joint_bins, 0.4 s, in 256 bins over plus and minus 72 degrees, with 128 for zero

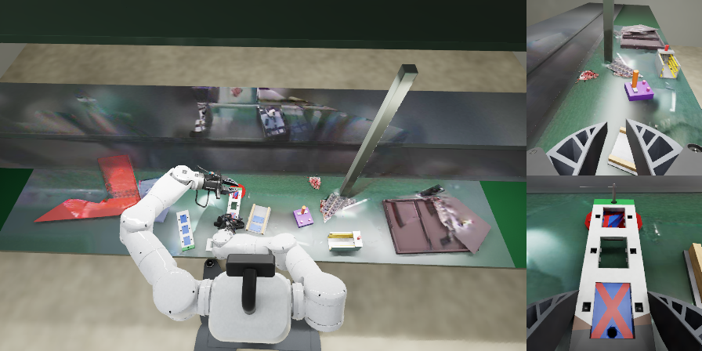R joints -45 -105 -17 -50 95 -17 -69, 444 149 25, 80 -5 -60, -6 -100 0, 62. L joints 5 -45 26 -62 -78 -13 -59, 511 113 236, 10 -89 -45, -99 -14 6, 27. Camera -96 -41 1377, 51 2 -86, 3 -100 -1

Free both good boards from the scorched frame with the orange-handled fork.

128 128 127 128 127 127 128 217 128 128 128 128 128 128 128 75
